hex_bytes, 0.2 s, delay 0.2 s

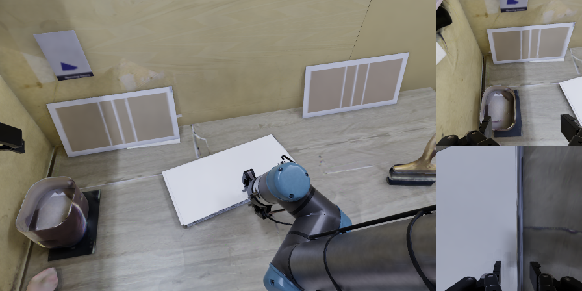R 74 738 437, -18 89 41, 36 45 -82, 40. L -388 358 306, -7 87 48, 99 -1 16, 88. Camera 787, -2 75 66, 100 3 0

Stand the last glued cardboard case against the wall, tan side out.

7FF8048357FF7FC7F88B7800800800800800800000
